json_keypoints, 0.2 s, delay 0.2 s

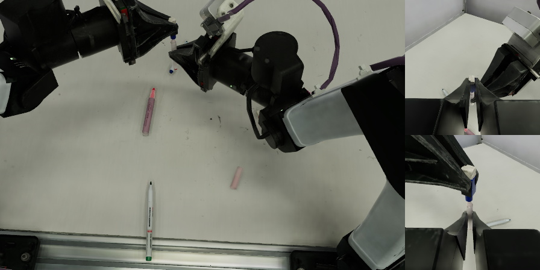R 330 -5 144, 53 85 -2, 85 -53 -1, 8. L 333 7 213, 53 -85 -6, -85 -53 3, 10. Camera -99 -65 704, 44 2 -90, 5 -100 1
{"right": {"points": [266.7, -106.9, 146.4, 318.3, 2.3, 144.3, 342.1, -12.6, 144.0]}, "left": {"points": [269.7, 108.8, 219.8, 319.9, -1.0, 213.5, 345.5, 14.8, 212.8]}}

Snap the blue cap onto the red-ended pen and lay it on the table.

{"right": {"points": [266.8, -108.2, 161.8, 321.2, -1.0, 167.3, 338.3, -11.5, 167.5]}, "left": {"points": [270.9, 106.2, 199.6, 324.6, -0.5, 184.4, 341.6, 10.0, 183.3]}}
